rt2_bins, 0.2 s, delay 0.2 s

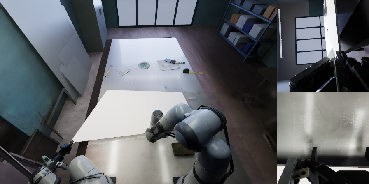R 376 -92 13, 0 -1 -100, -16 99 -1, 88. L 294 590 56, 89 -45 -3, -1 6 -100, 5. Camera -128 31 1109, 68 1 -73, 1 -100 -1

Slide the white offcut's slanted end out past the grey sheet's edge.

0 128 128 128 128 128 128 0 128 128 128 128 128 128 255
